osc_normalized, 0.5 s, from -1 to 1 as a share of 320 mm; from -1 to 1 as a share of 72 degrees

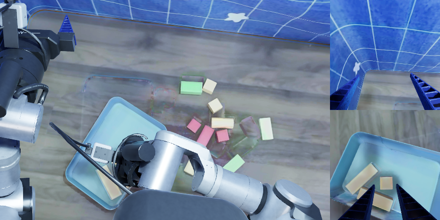R 224 130 64, 4 49 -87, 100 -9 -1, 45. L 476 302 332, 88 8 -47, 8 -100 -1, 103. Camera 147 -2 1135, 20 3 -98, 13 -99 0

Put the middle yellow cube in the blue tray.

[0.036, -0.039, 0.058, -0.010, 0.009, -0.037, 0.03, 0.000, 0.000, 0.000, 0.000, 0.000, 0.000, -1.00]
